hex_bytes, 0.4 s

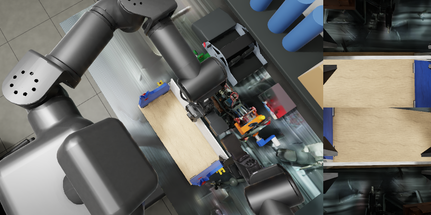R 247 889 -17, -16 96 24, 83 0 56, 27. L 143 891 139, 11 98 -15, -83 1 -56, 28. Camera 1026, 0 98 19, 100 0 0

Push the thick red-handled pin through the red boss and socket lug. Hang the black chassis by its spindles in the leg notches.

81080D70F800800800BC47E38117207F57FC7FBBD1
